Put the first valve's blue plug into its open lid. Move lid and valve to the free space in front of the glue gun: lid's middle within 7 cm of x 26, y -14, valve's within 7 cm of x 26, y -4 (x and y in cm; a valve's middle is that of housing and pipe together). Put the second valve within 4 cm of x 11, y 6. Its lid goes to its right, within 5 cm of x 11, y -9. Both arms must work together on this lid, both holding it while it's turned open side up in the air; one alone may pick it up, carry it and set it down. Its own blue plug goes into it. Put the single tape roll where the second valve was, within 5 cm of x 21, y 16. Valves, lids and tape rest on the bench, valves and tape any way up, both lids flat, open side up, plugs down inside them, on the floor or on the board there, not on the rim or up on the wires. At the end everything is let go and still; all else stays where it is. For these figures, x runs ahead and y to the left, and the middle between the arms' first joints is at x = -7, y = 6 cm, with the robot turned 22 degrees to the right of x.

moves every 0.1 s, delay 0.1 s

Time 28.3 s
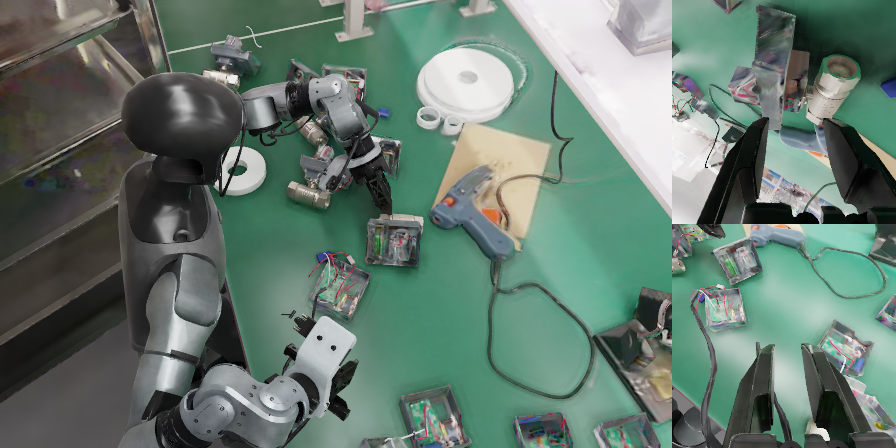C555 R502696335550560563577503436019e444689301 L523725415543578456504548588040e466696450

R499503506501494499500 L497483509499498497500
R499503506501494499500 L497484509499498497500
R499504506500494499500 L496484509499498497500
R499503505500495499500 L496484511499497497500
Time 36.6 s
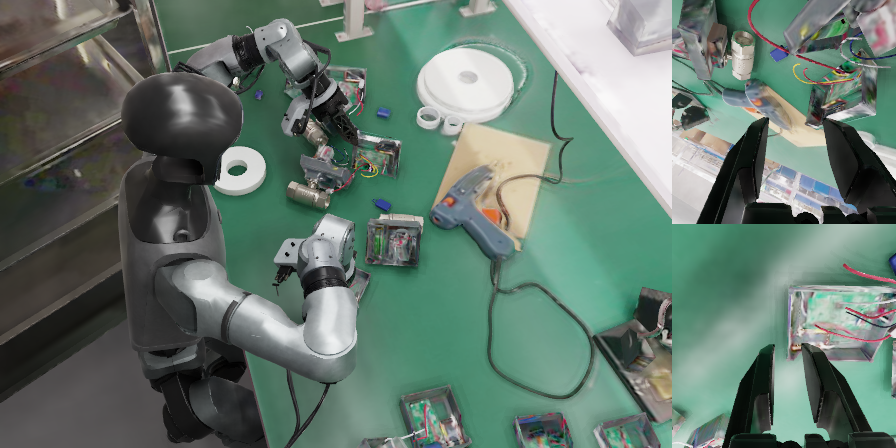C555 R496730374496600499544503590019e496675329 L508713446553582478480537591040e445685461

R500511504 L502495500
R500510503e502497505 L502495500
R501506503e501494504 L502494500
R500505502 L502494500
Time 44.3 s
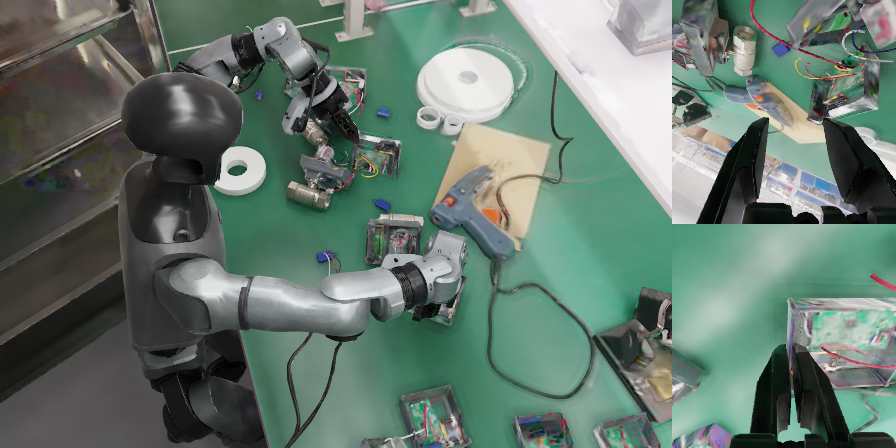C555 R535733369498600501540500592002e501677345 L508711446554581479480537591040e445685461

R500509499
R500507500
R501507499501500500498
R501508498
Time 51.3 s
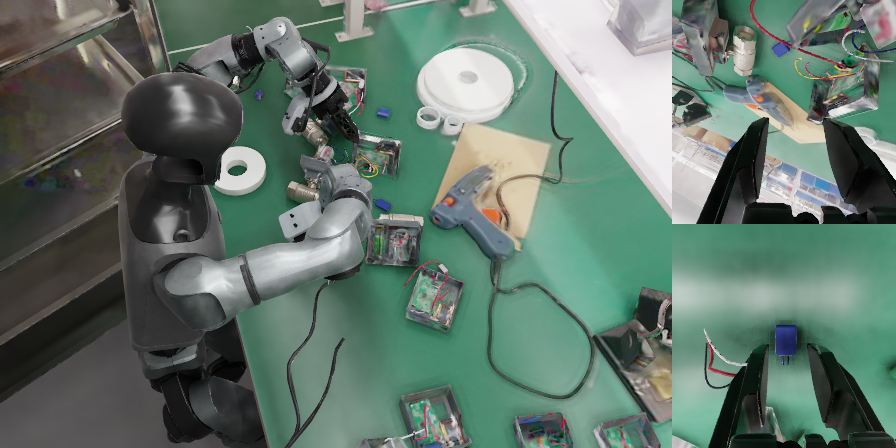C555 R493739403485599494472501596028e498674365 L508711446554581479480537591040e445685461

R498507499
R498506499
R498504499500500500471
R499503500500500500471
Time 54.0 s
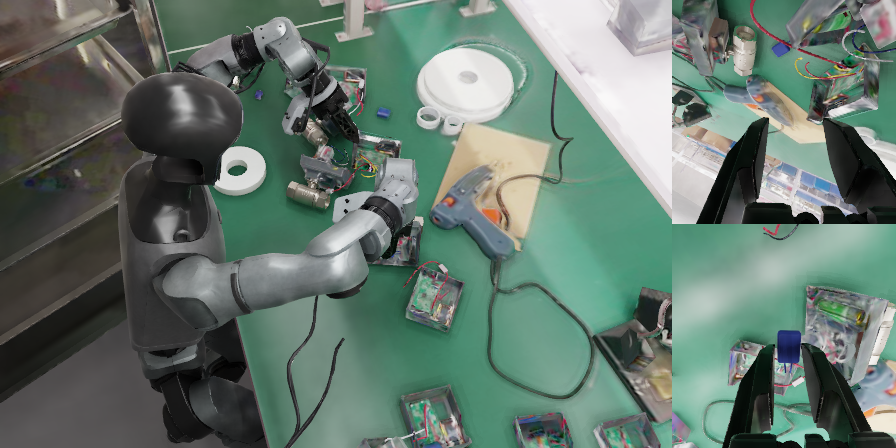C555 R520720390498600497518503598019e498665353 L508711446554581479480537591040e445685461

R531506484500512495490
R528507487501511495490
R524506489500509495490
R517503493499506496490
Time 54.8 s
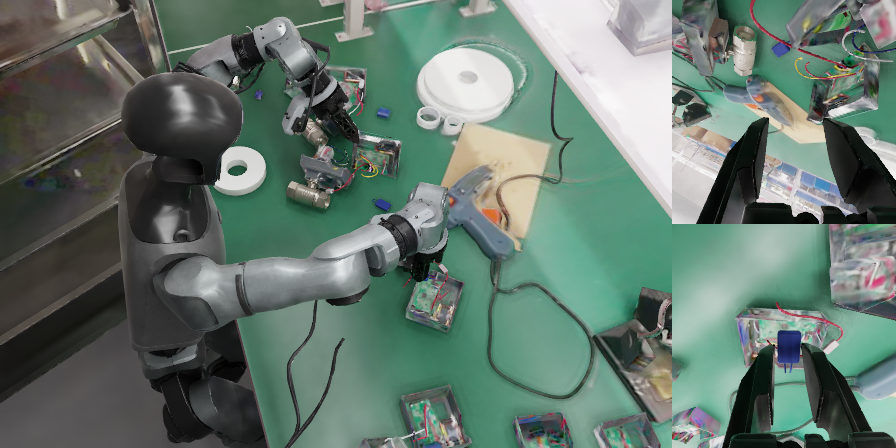C555 R533726383504600497537502593019e500670353 L508711446554581479480537591040e445685461

R507504498500501498490
R507504498500501498490
R506503498499502498490
R506503497499502498490
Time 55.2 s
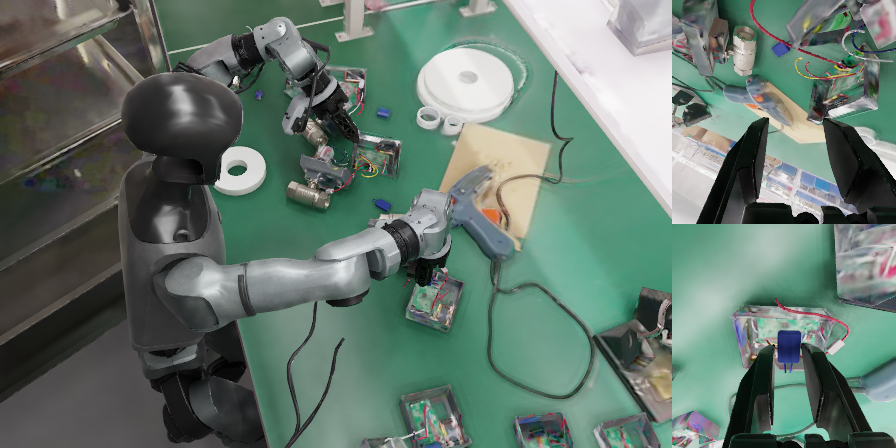C555 R534728382504600497538501593019e500672354 L508711446554581479480537591040e445685461

R506503498
R505501498
R504499499
R503498499
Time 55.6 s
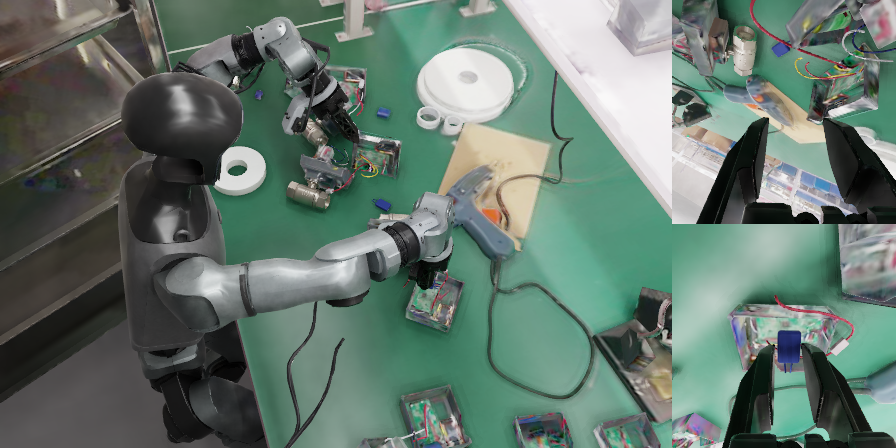C555 R535730382505600496539502592019e500673355 L508711446554581479480537591040e445685461

R503498499
R503498499
R502498499
R502498499
R502498499
R503497499
R503498499
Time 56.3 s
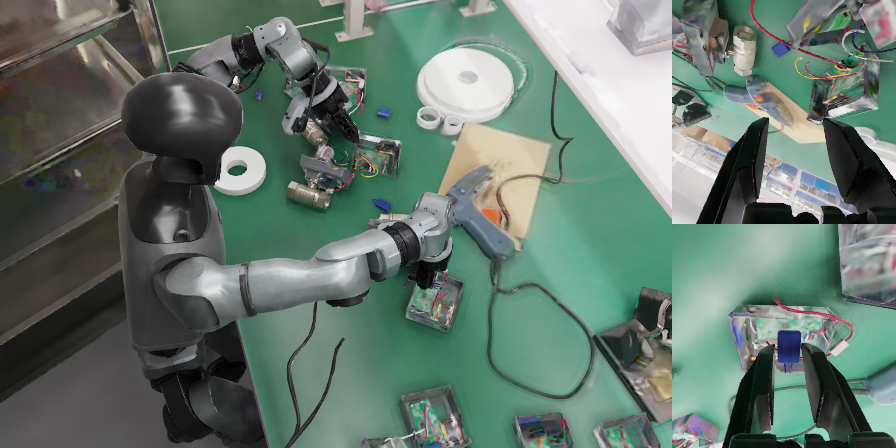C555 R535730382505600496539502592019e500673355 L508711446554581479480537591040e445685461

R503498498
R503497499
R503498499
R503498499500494497490
R503498499500488497490
R502499499500482496490
R503498499501479496490
R502499498501478496490
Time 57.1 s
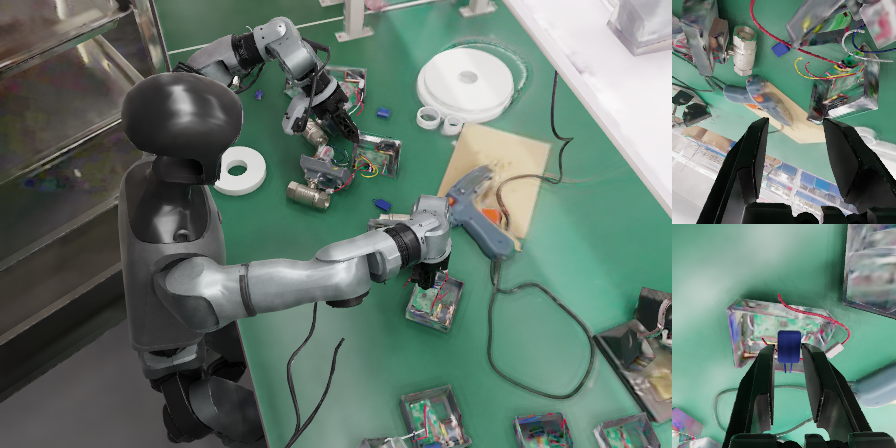C555 R535730382507600499525500597019e500673354 L508711446554581479480537591040e445685461

R503498497501478496490
R502500497500477496490
R503499497500478495490
R502499498500477495490
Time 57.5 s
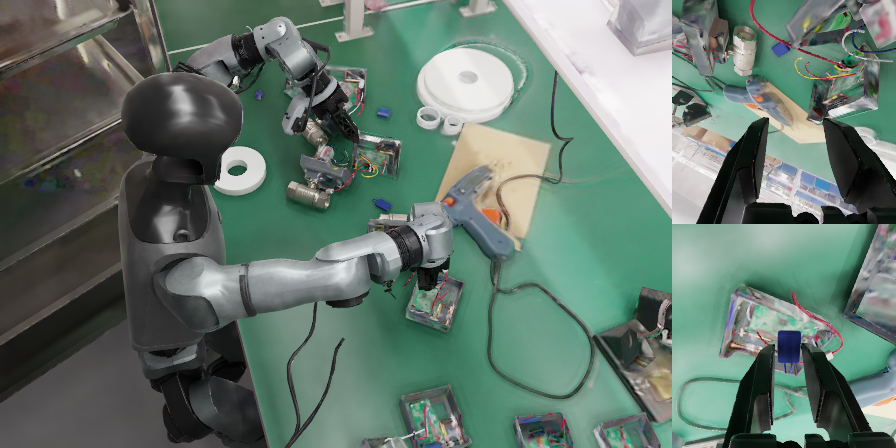C555 R535731382511599504498496600019e500673355 L508711446554581479480537591040e445685461

R502498498500477495490
R503498495499478496490
R503498497500478496490
R503498497499478495490
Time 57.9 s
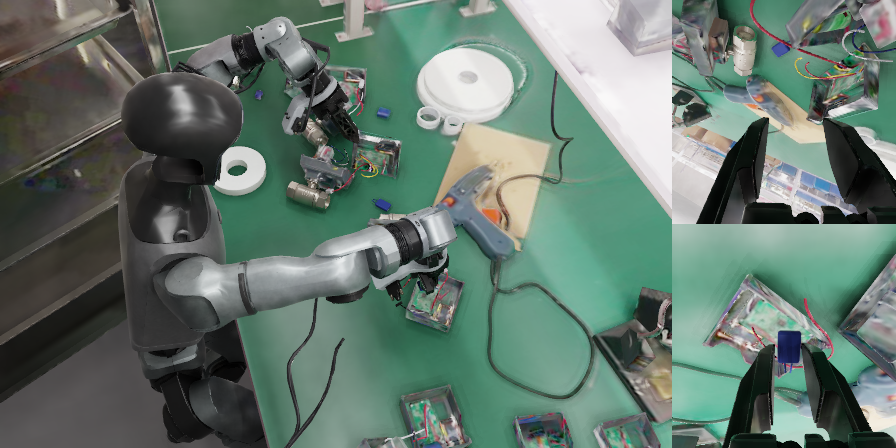C555 R535731382512599509470494595019e500672355 L508711446554581479480537591040e445685461

R503498497500477495490
R503499498500477495490
R505499497500477494490
R504498498500477494490
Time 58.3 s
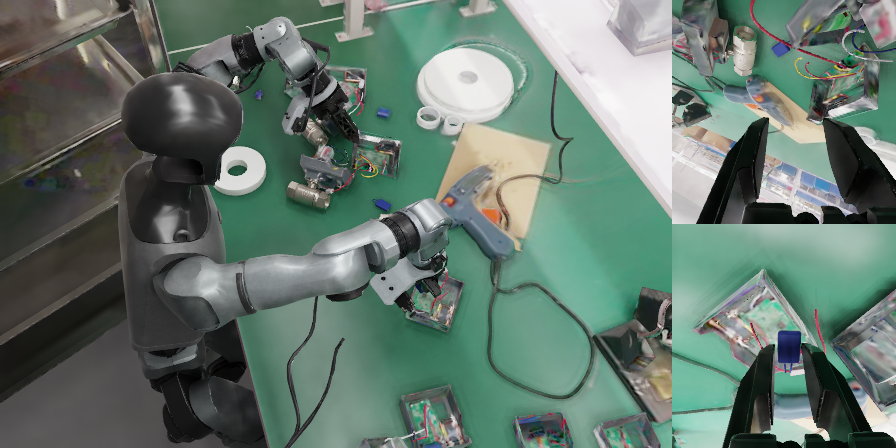C555 R535732382511598514449494586019e499670355 L508711446554581479480537591040e445685461

R504498498500477495490
R504499497499477495490
R505500498499477495490e500500492
R507504497498481497490e501505499
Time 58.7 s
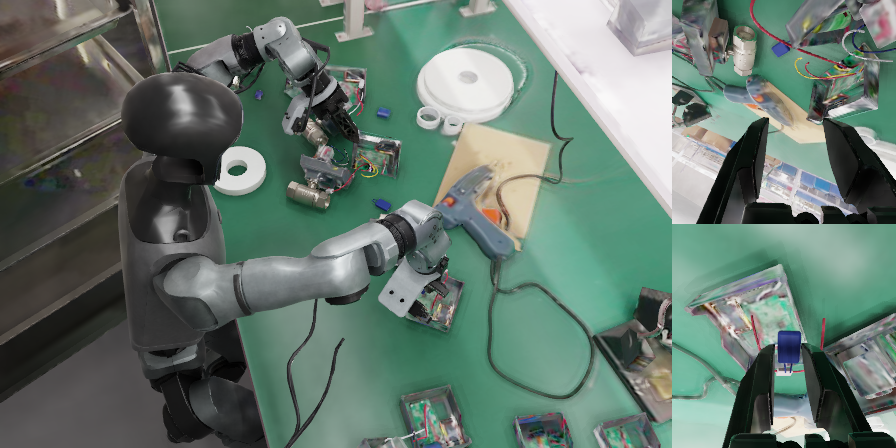C555 R535732382510598519428494569019e499668353 L508711446554581479480537591040e445685461

R508506498497486498490
R509506498496490499490
R509506495496493499490
R508503495497496498490
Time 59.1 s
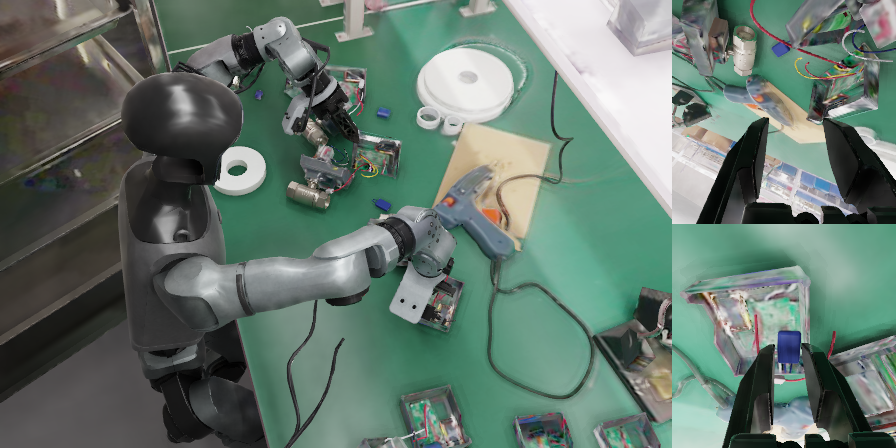C555 R535735382507598519416495553019e500670354 L508711446554581479480537591040e445685461

R508501495497497498490
R507502496497497499490
R508504495496496499490
R509503495496496499490
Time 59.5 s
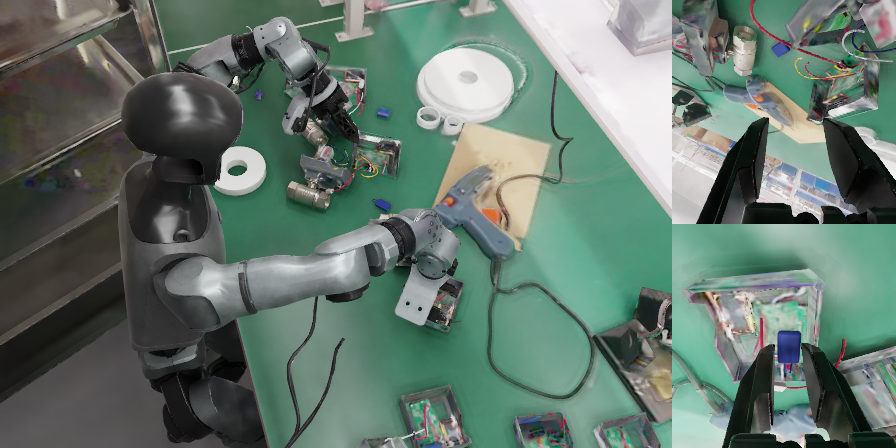C555 R536737381504598517413495549019e500673356 L508711446554581479480537591040e445685461

R507502496497496498490
R507501495498497497514
R506502496498498497505
R505502495497499498500
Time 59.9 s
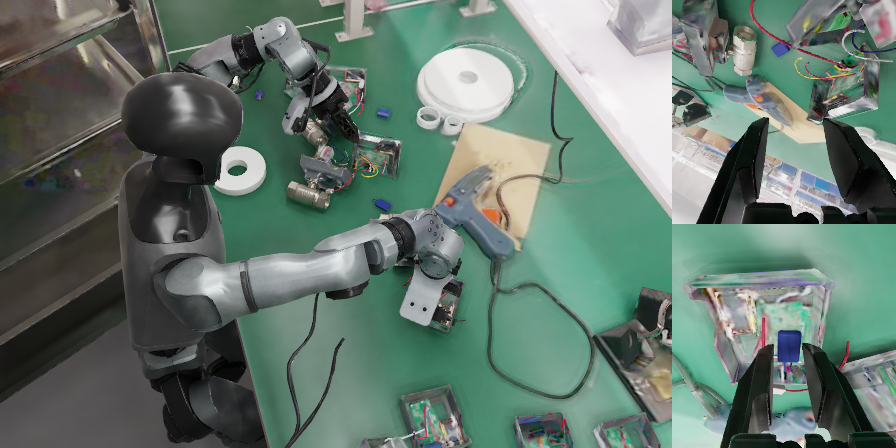C555 R537737382502599517411494546021e500674358 L508711446554581479480537591040e445685461

R505499495
R505498496
R505498496
R504498496
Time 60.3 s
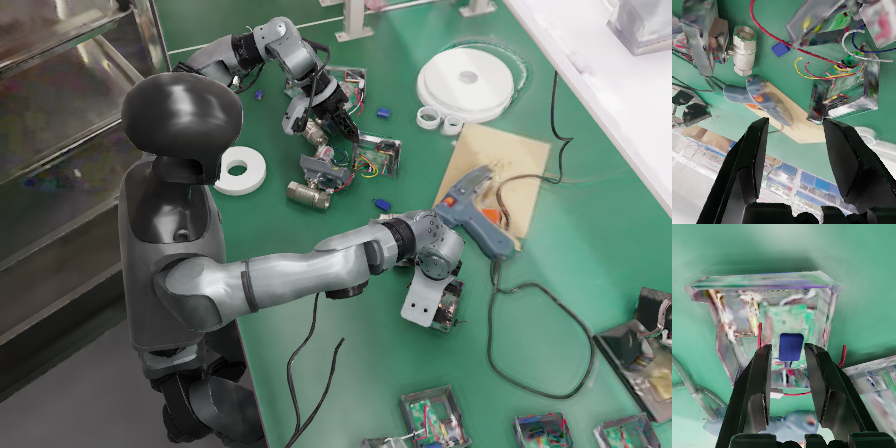C555 R537738381503599516411495545024e500675358 L508711446554581479480537591040e445685461

R504498496
R504498496
R505498496
R504498496
R505497495
R505497495
R505497496
R505497496
R505497496
R505497496
R505497496
R505497496
R505497496
R504492495 L499501500502501501500
R503486495 L498501499503502502500
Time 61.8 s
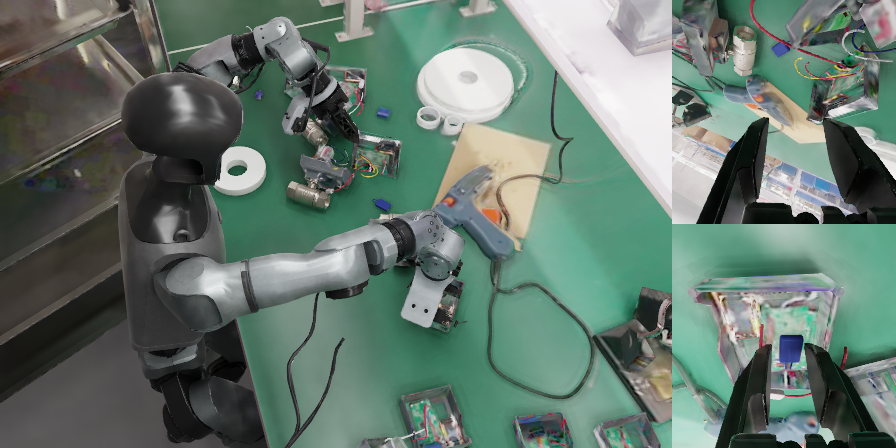C555 R538738381503599515411496545024e500675358 L508711446554581479480537591040e445684461

R501483496 L497502498504503503500
R500483496 L496503497504504503500
R499483496500500500500 L496504495503504503500
R499484496 L496504496503504503500
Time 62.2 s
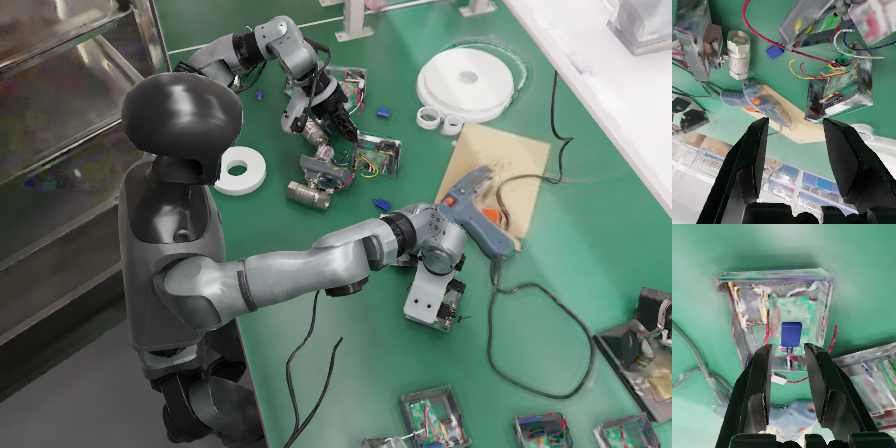C555 R538732380504599515411497545024e499671357 L508711446552583482482531593040e446684461

R498485498503504503500 L495504494505506504500
R496485499505507506500 L493504493508508506500
R496483500507509507500 L491505493509509507500
R496484502510512509500 L488508492511510509500
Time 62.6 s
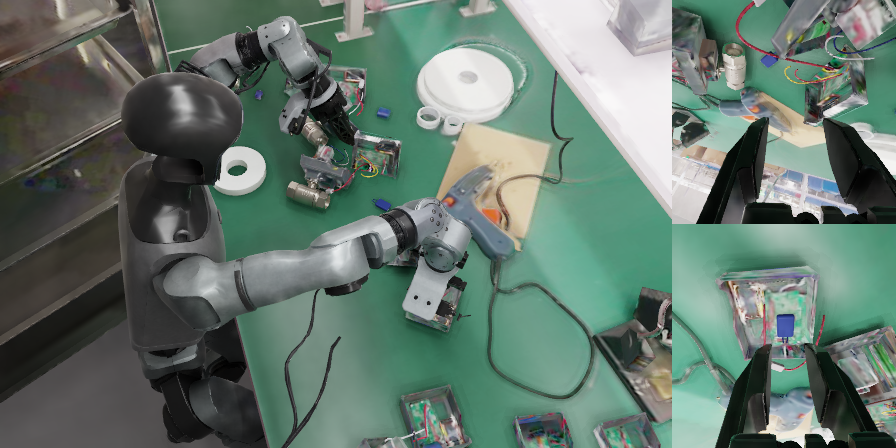C555 R537728379501598518413491549024e499669356 L506712446548587486486523596040e447683461

R495487503512514511500 L487509492513511510500
R494489504513515512500 L486509491514513510500
R492490505513515513500 L485510491515513511500
R493489506513515514500 L485510492515513511500
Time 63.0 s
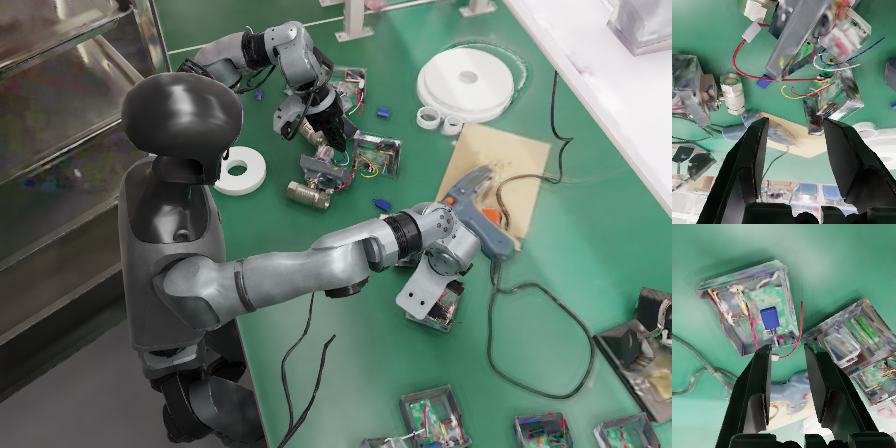C555 R535723380492595531424474560024e499669355 L502713444538592496497506600040e450680460

R494489505514516514500 L485510492515513512500
R494489504513516513500 L485510492515513512500e509485494
R494489504513516513500 L485510492515513512500e509484494
R492489506514515513500 L484512495516512513500
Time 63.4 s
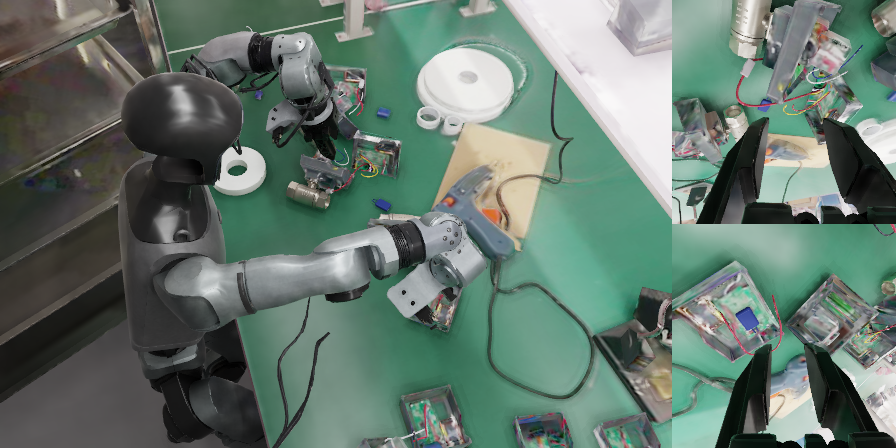C555 R532720382485587547442453567024e500671355 L498714441529595509512487598040e453676458

R493489505514515513500 L483514495515511513500
R492489505514515514500 L484510494515512512500
R492491507513514514500 L485509494515512511500
R495493506509510509500 L489507496510508508500
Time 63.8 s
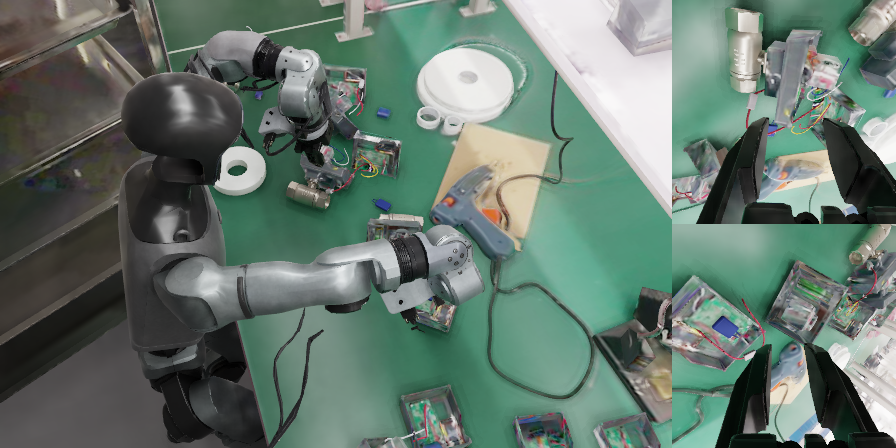C555 R530717383482575563462435566024e500672351 L494717440520595523528472592040e456672456

R495492506510510509500 L491506498508505507500
R494491505511511510500 L493505498507505506500
R493492506509508509500 L495504497505504505500
R492491509510507509500 L496504498502502503500
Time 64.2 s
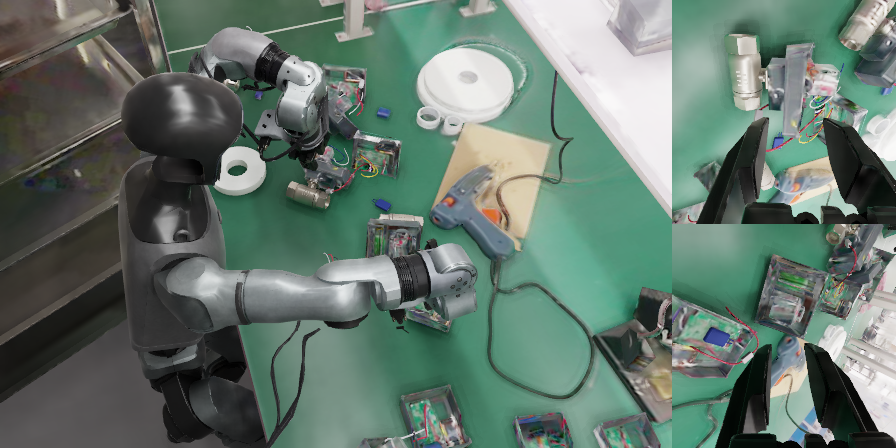C555 R529715383485567573479426564024e500672346 L491718439515594531536465586040e458669454

R493492508510508509500 L498502499e500489496
R492490509511508510500 L499501499e500487495
R493487511511507509500e497496486 L499502503
R493489510510506508500e496495487 L497505502502500503500
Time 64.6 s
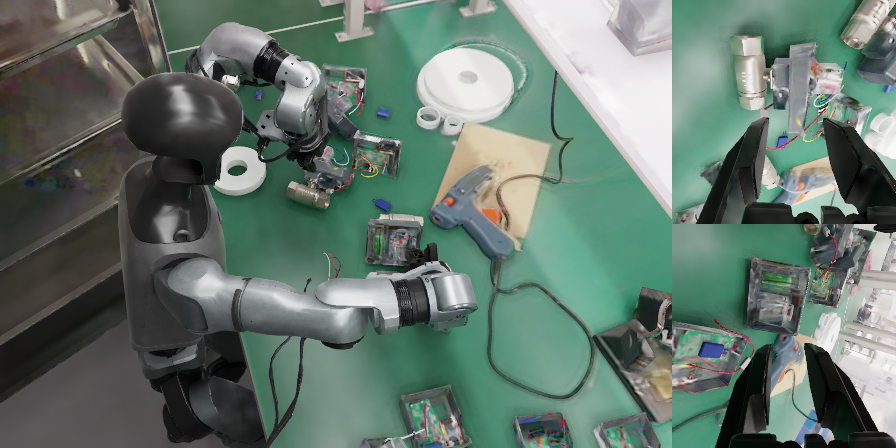C555 R527713384487559580493419558024e499673340 L491718438515594531538466586040e458666453

R495492506509507507500 L499503501
R496493506509507507500
R496493506508507507500 Le500490495
R496493506508506506500 Le500489495
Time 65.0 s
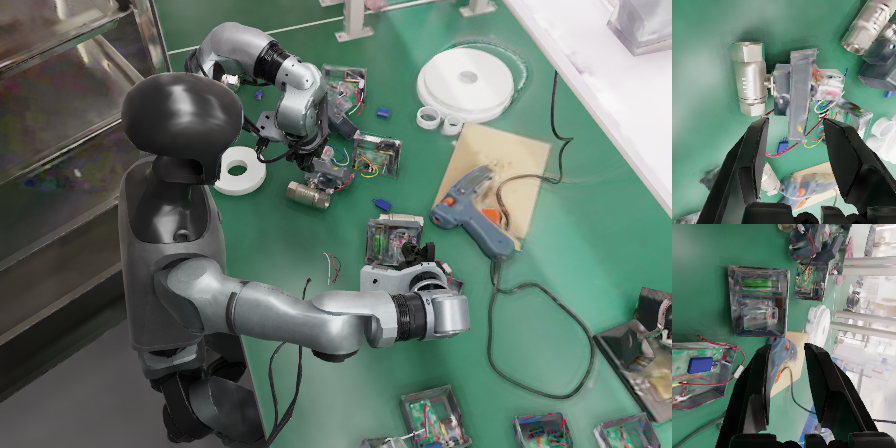C555 R526711385490551585504414552024e498672335 L490719438513594531538466586040e458666453

R496493506508506506500 L500501502
R497493506507505506500 L498504502
R497494505507506506500
R498494504506505504500
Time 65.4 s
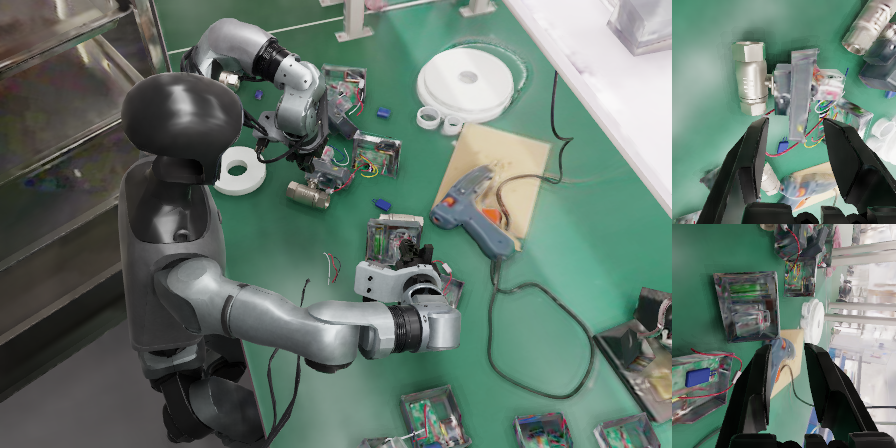C555 R525710386493545589513412546024e496671332 L490719438513594531537466586040e458664452

R498494504506505504500
R497493505506505505500
R498492505507505506500 Le500494497
R498491505507506506500 Le499493497
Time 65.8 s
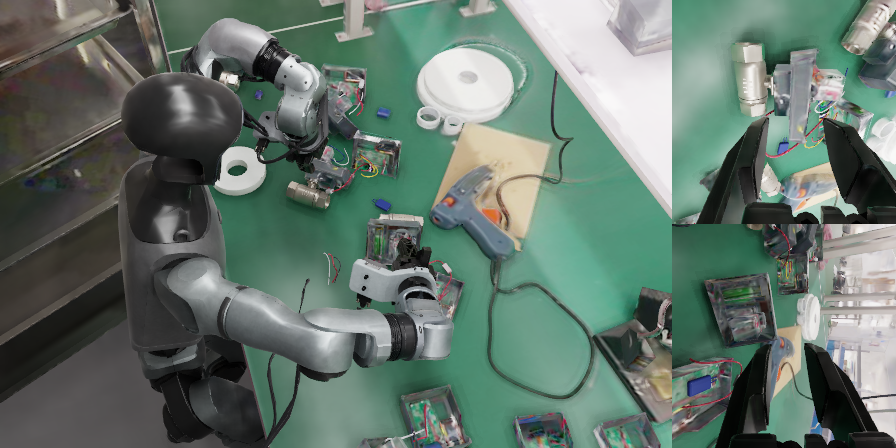C555 R524710387496541591520411540024e495670329 L490719438513594532538466586040e458663451

R498491506507506505500
R497493504506505505500 L499502500
R498494505505502503500
R500495504503501501500
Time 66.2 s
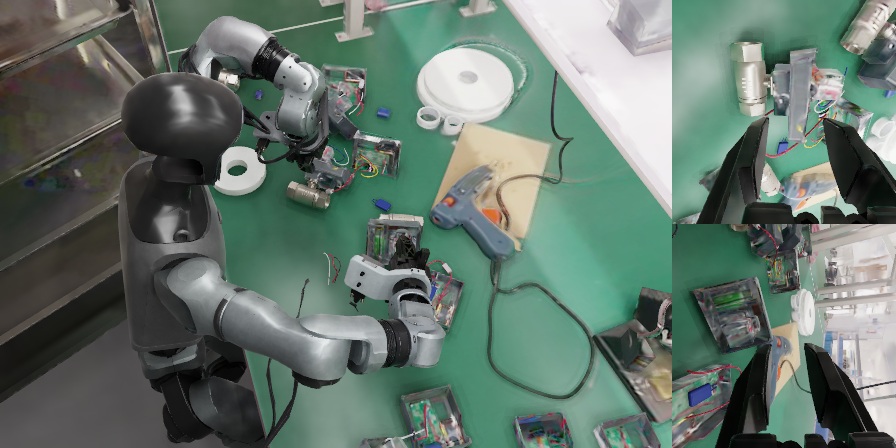C555 R523708387500536593527410535024e494670327 L490719439513594532538465586040e458662451

R500496503
R500496503
R500495503
R500495503
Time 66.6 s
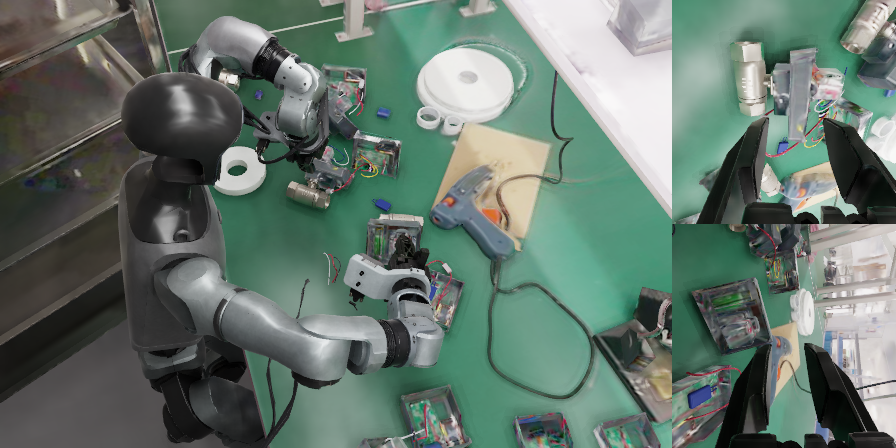C555 R523708387500536593527410534024e494670327 L490719438513594532538465586040e458662451

R500495503
R500495503
R500495503
R501495503
R501495502
R500496502
R500496502
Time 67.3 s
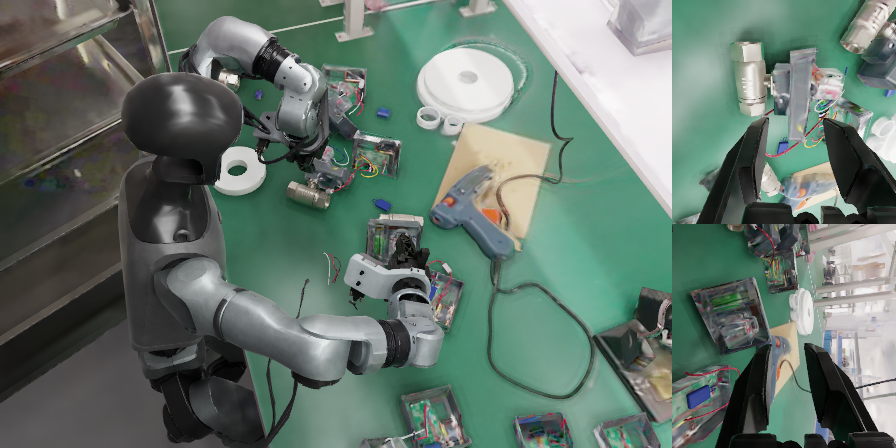C555 R523708387500535594528410534024e494670327 L490719438513594532538465586040e458662451

R500496503
R498493504507505505500
R496489505511510510500
R495487506515513514500
R496487505516513515500
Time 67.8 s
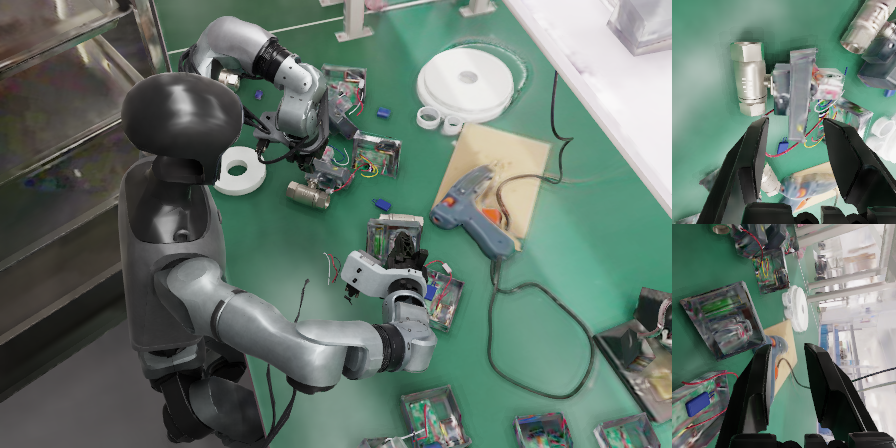C555 R523707388504530595533410528024e493669325 L490719438513594532538465586040e458662451

R498485506517511516500
R500485505517510516500
R503483504518509516500
R505482502519508516500
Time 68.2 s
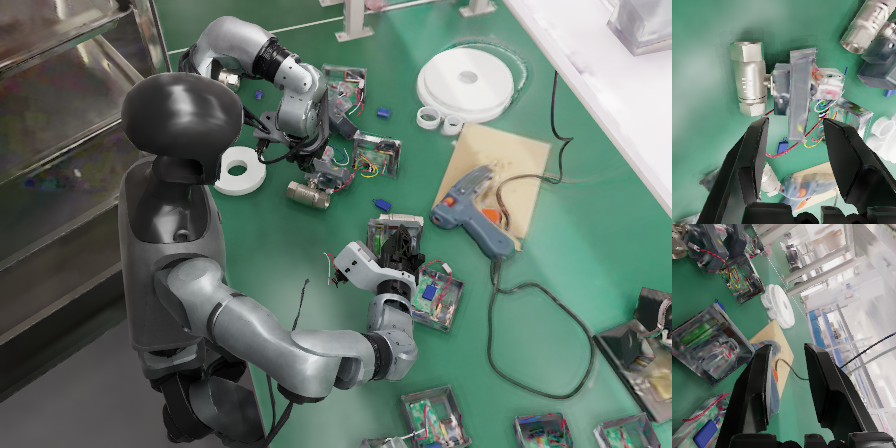C555 R522702389514513598553415503024e491670322 L490719438513594532538465586040e458662451

R507481501519505515500
R507480502520503515500e503514499
R507484501514503510500e501512498
R507482501514502509500
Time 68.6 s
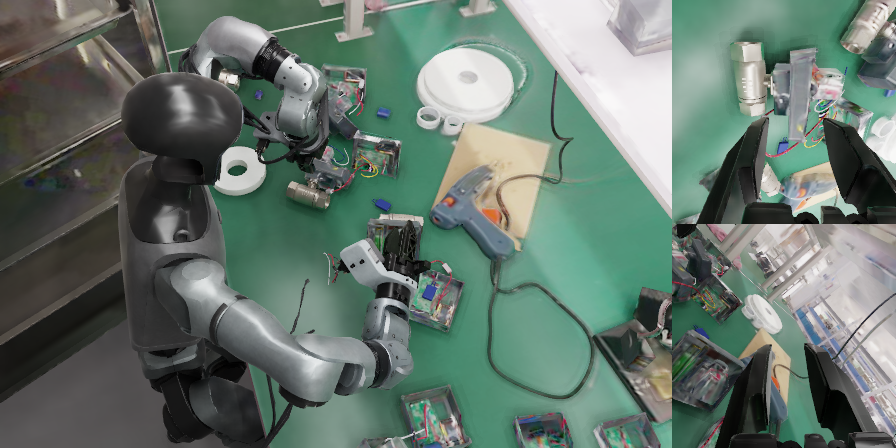C555 R524699389520499598565426486024e491673322 L490719438513594532538465586040e458662451

R507478502516500508500
R507483500515500508500
R509482499515501508500
R509481499516501510500
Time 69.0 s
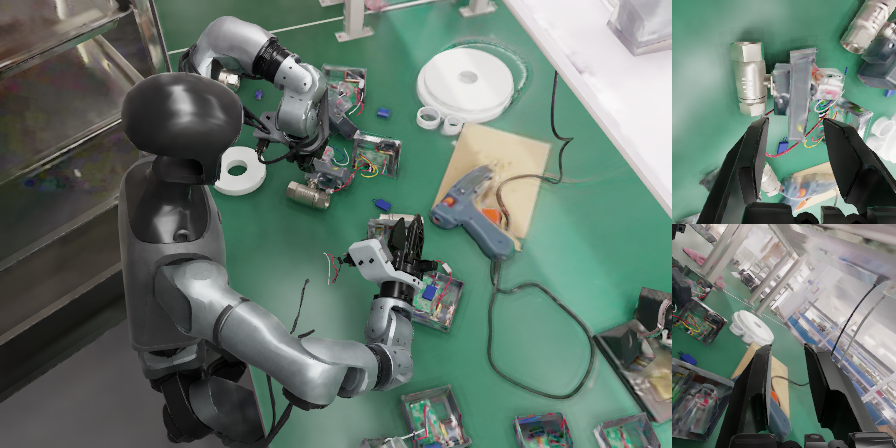C555 R526694390523484596573437473024e493677323 L490719438513594532538465586040e458662451

R508483500515500509500
R509483499515501509500
R509483498516501510500
R509484498515501509500
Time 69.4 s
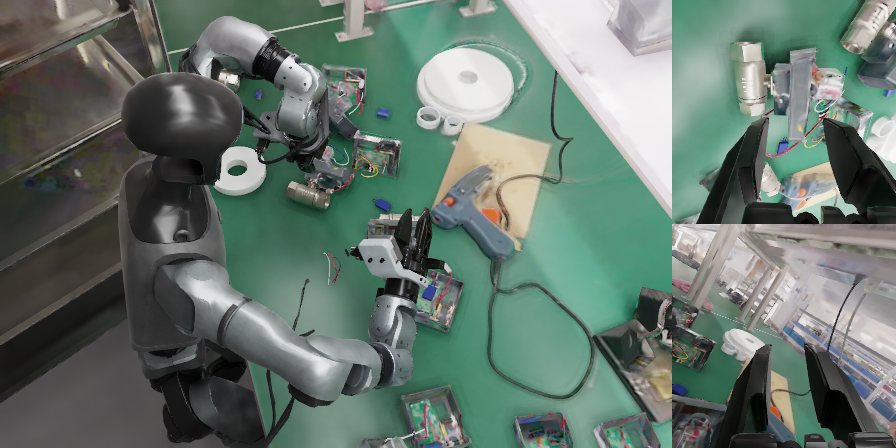C555 R529689390526472593579451463024e494680325 L490719438513594532538465586040e458662451

R508485498514500509500e500512500
R509485498514501508500e499512498
R509484498514501509500
R505485500511500505500
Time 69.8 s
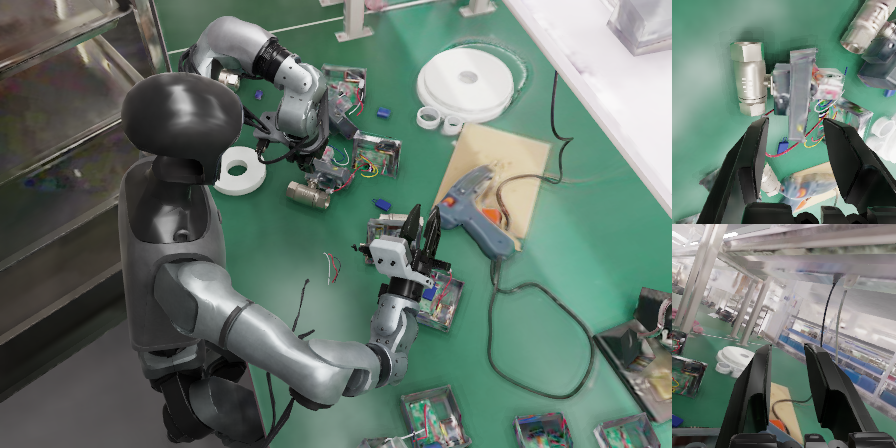C555 R532686389530462587583465456024e494683325 L490719438513594532538465586040e458662451

R505488499510500505500
R504489499510500506500
R505488499511500506500
R504489499510500506500
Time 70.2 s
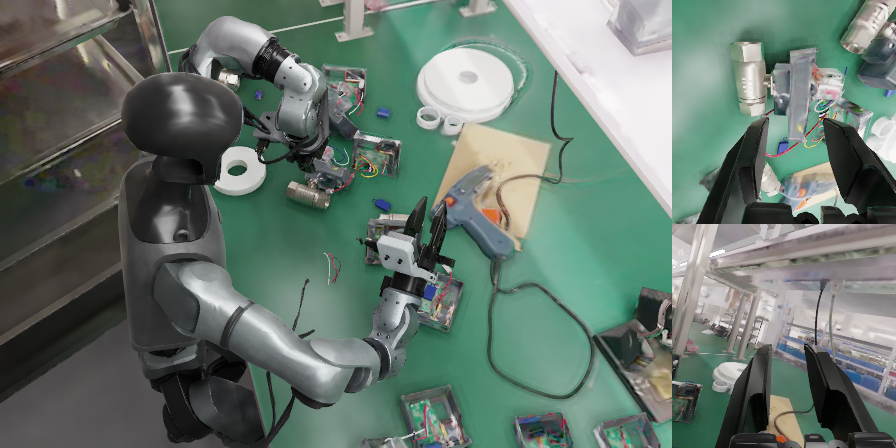C555 R534683389533456583584474453024e495685326 L490719438513594532538465586040e458662451

R504491499509500505500e498508498
R503491498508500505500e498508497 Le498495498
R503490500508500504500 Le498495498
R502489501507499503500 L500501502
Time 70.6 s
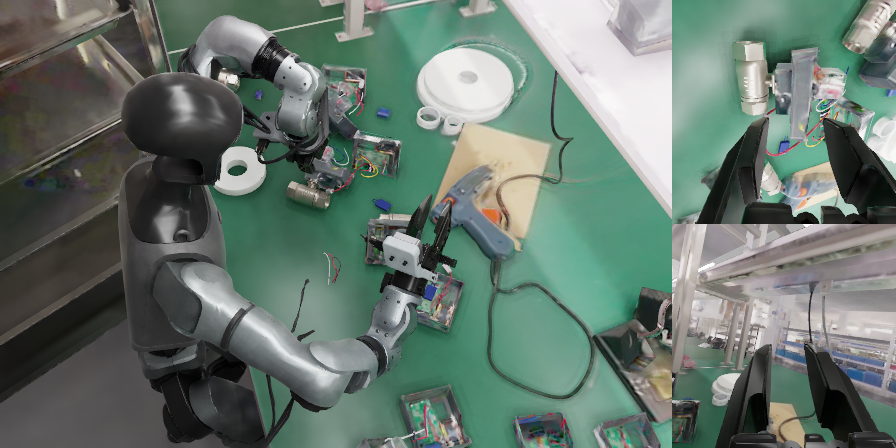C555 R536681389537450579585485450024e494687326 L490719438513594532538465586040e458661450

R503491499507500504500 L499502502
R502493499506500504500 L499501501
R502494500506499504500
R502494500506499503500
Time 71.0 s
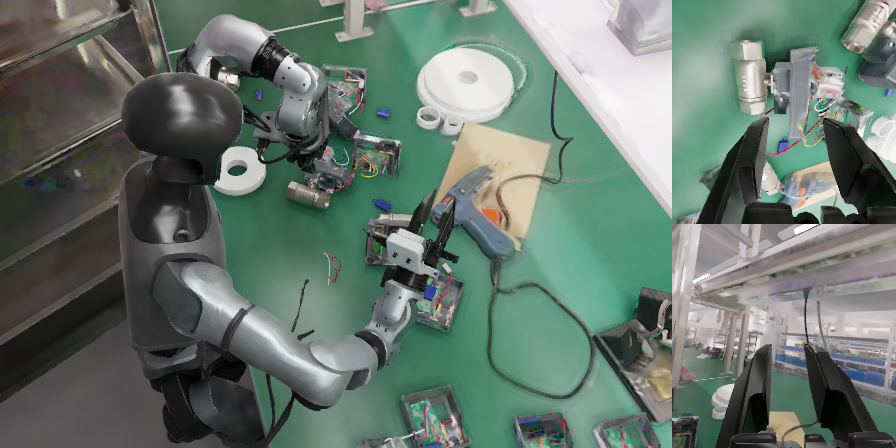C555 R537678389539447575586491449024e495687326 L490719438513594532538465586040e458660450

R502494499506500503500
R501494499505500502500
R500494499505499503500
R501493499506500503500
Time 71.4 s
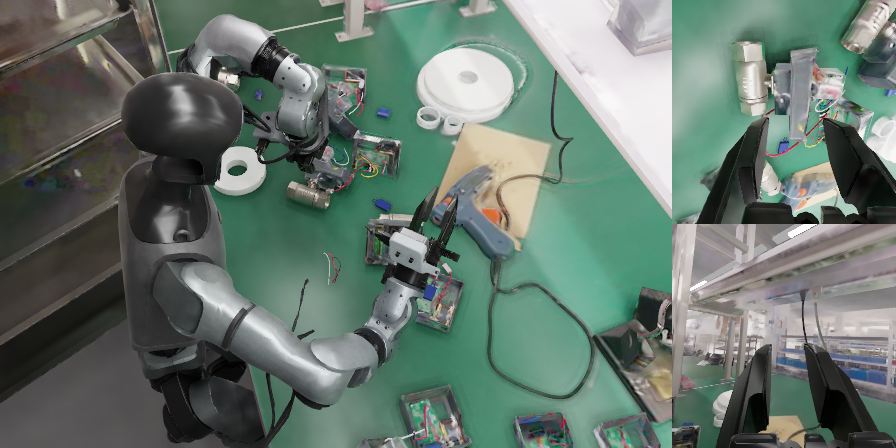C555 R538678389541445573586496449024e495688327 L490719438513594532538465586040e458660450

R501493500506500503500
R502493500506500503500e498507499
R502493499506500503500e498507499
R501494500505499502500
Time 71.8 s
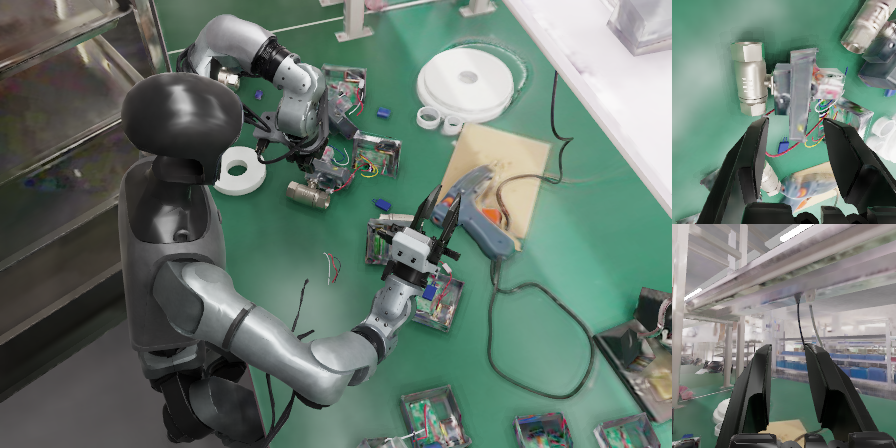C555 R539677388544443570585502448024e495689327 L490719438513594532538465585040e458660450

R497493502503498500500
R498495501
R499497500
R499496499
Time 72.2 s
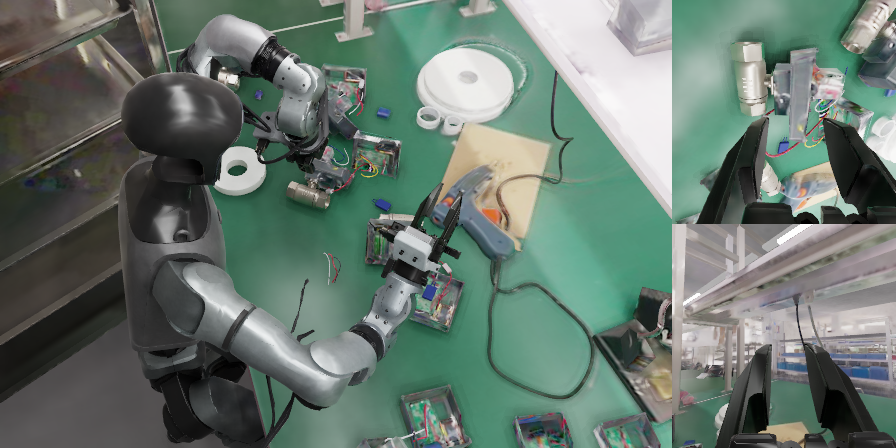C555 R539676389544443569586504449024e494690327 L490719438513594532538465585040e458660450

R499496499
R499496499
R499496499
R499496499
R499496499
R499496499
R498496499
R499497499
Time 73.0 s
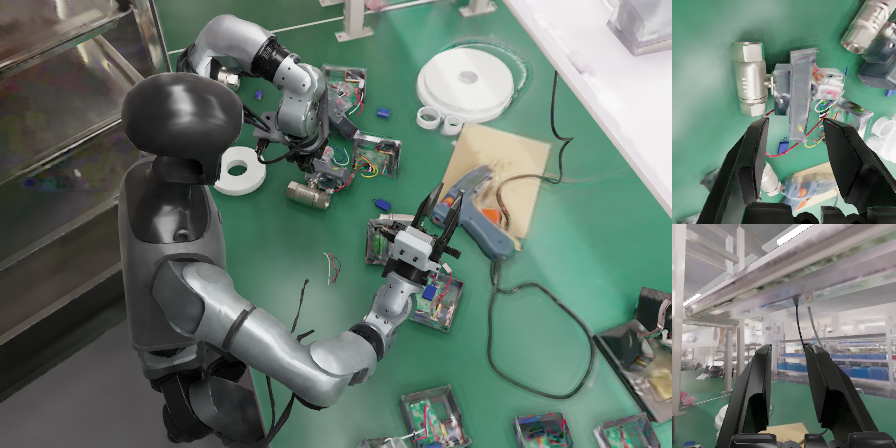C555 R539676389544442569586504449024e494690327 L490719438513594532538465585040e458660450

hold
hold
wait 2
L501505503
L502508505
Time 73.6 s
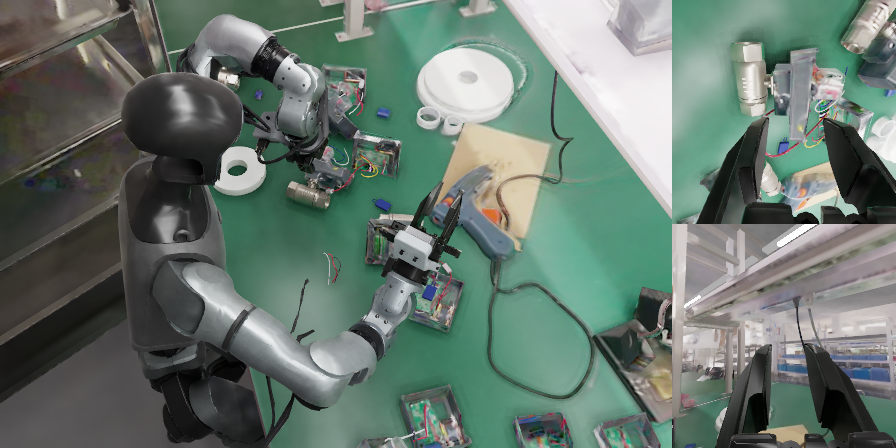C555 R539675388544442568586505449024e494690327 L490719439513594533538465585040e458661450

L503509506
L504507505
L504507505
L504505504
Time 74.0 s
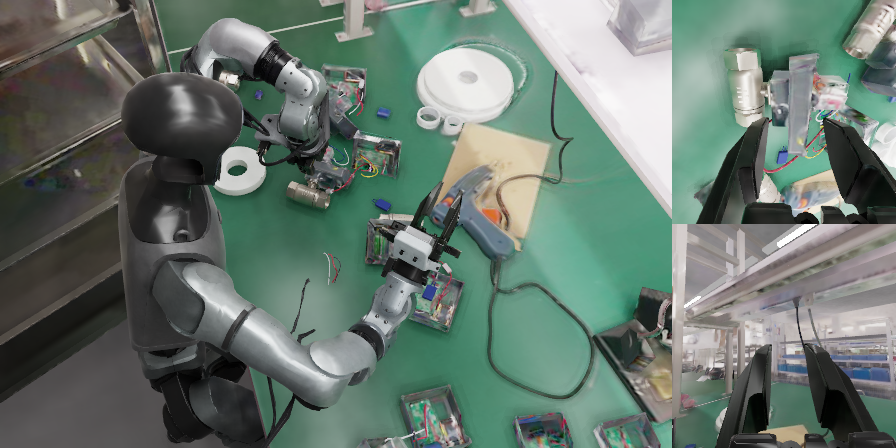C555 R539675388544442568586505449024e494690327 L490723441512594533539465585040e458663451

L503504503499501498500
L503504503
L503505502
L503504501
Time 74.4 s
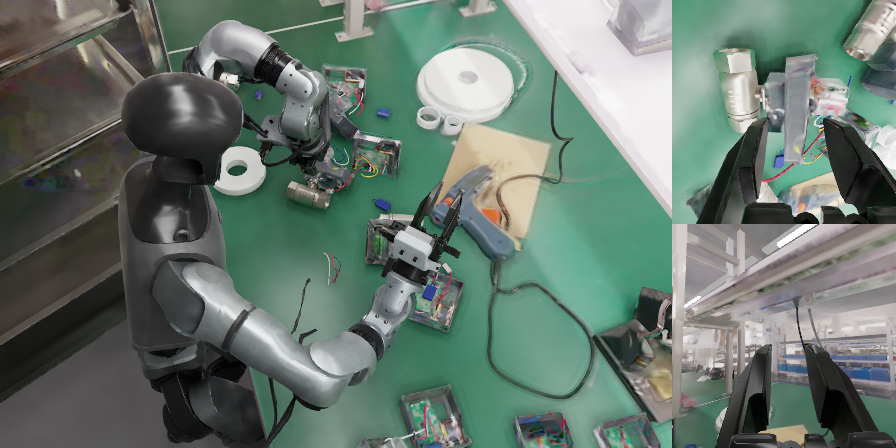C555 R539675388544442568586505449024e494690327 L491725442513594532539465585040e458665452

L503504501
L502503501
L502503501
L502502501
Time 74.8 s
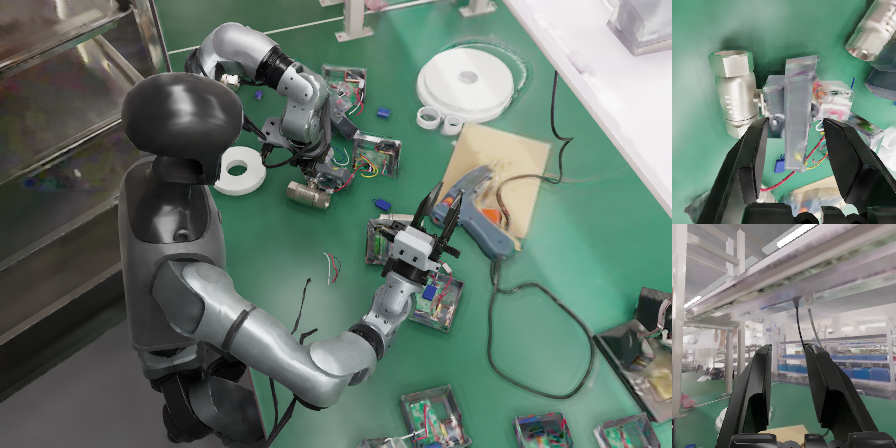C555 R539675388544442568586505449024e494690327 L491727443513594532539465585040e458666453

L502503501
L502503501
L502503501
L502502500
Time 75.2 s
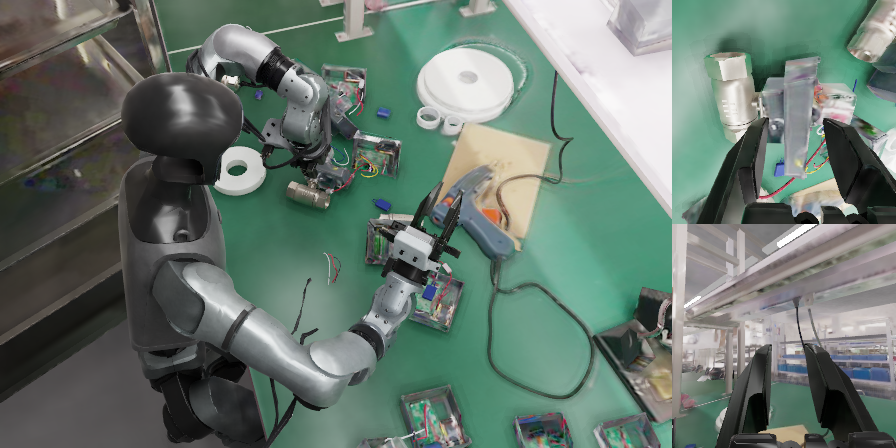C555 R539675388544442568586505449024e494690327 L491729443513594532540465585040e459667453

L502502500
L502503500
L502503501
L503503501
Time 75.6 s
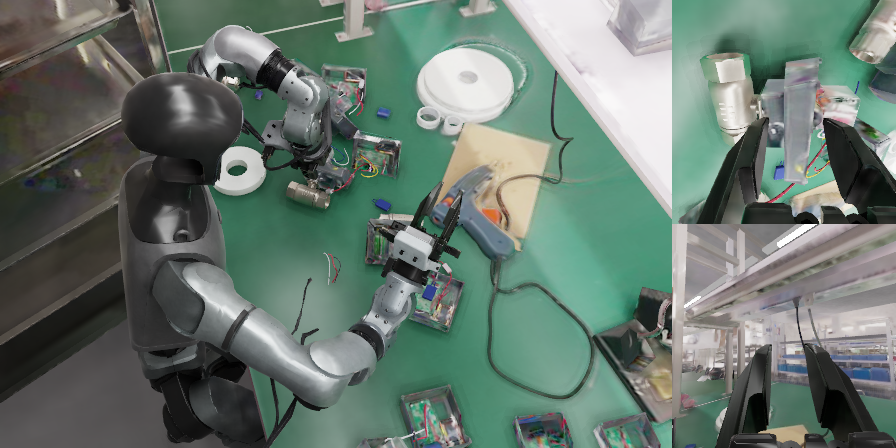C555 R539675388544442568586505449024e494690327 L491730444513594532540465585040e459668453

L503501500
L502500500500500499460
L501500499499499500460
L500501497498499501475
